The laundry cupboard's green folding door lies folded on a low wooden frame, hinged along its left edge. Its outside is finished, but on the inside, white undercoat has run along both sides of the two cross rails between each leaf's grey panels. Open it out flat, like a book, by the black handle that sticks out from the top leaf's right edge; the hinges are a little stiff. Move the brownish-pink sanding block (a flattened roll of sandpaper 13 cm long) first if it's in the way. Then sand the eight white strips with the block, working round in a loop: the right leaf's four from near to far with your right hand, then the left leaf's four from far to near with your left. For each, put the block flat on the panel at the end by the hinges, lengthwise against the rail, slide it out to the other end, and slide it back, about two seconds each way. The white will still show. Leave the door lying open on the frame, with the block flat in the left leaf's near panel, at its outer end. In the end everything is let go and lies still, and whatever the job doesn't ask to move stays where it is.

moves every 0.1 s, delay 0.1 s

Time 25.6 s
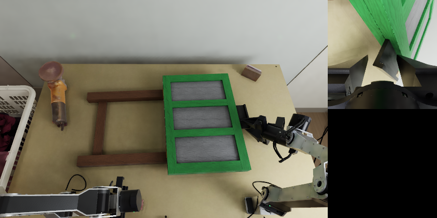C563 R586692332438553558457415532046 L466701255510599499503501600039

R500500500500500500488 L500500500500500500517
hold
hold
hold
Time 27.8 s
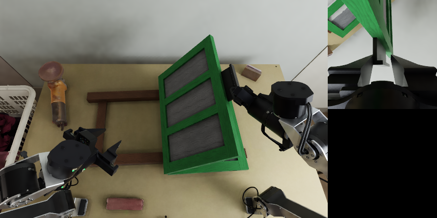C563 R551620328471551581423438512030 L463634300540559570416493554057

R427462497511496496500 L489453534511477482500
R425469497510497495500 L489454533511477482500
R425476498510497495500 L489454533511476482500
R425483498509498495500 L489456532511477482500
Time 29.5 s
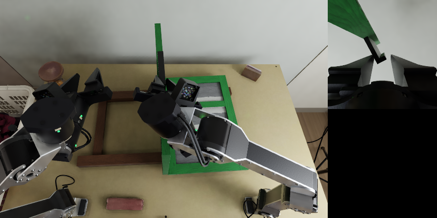C563 R500603326479532592412453496030 L454597326503518598406533497057

hold
hold
R500496496502501502537
R501493493504502503537
R511485488508505506523 L511500500
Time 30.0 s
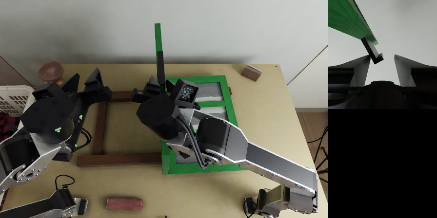C563 R498602325477531592413451494052 L454597326503518598406533497057

R522479485510507508505 L523499499
R540482488507505506500 L546500498
R554489494503503503500 L561501498
R562496496502501501500 L573503498498503502500
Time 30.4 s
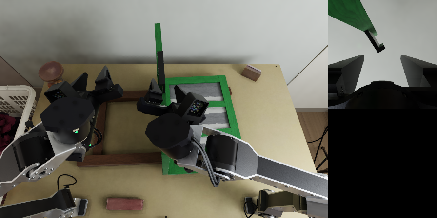C563 R504599320479521595416447493065 L462595326500516599407536494057

R562499494502498500500 L577504498498502503500
R556511487502493498500 L578505498498502503500
R550519482503488496500 L578507498498503503500
R540524480503487495500 L557519505493504506500
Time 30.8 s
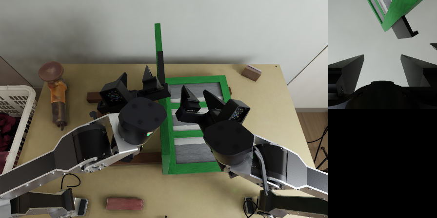C563 R522603316470521593414451484065 L487594325500518598407536494057

R534523481503488496500 L537531512488505508500
R525517486502492497500 L518531514488504508500
R521511492502496498500 L506524514490502506500
R514503497 L501513508495502503500
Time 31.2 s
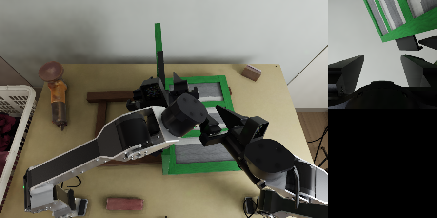C563 R530612309455522587415458467065 L500604329503531595404526495057

R510499500 L500504503
R507497502
R507498502
R507498502
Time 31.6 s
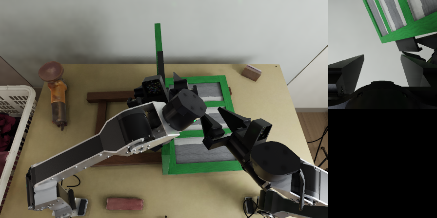C563 R532613309454521586416459465065 L500606330503533594403525494057

R506498502
R505498501
R503499501
R502499501
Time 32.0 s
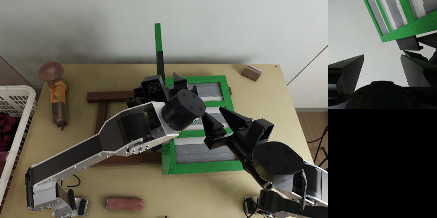C563 R532612309455521587416458466065 L500606330504534594403525495057

hold
hold
hold
R494507495500496498500 L487501499498500498481
R487514490501492497500 L473503497496500496481
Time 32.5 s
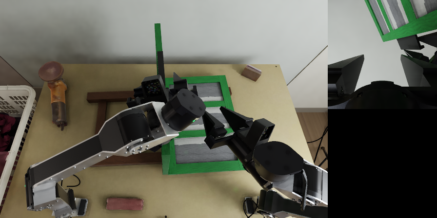C563 R533613309455521587415459466065 L500606330505534594403525495053

R478522484501488495500 L452505497495499494489
R474527481501485494500 L440506497495499491500
R470532478501483492500 L430513496494498492500
R468535476502482492500 L427517496494498492500
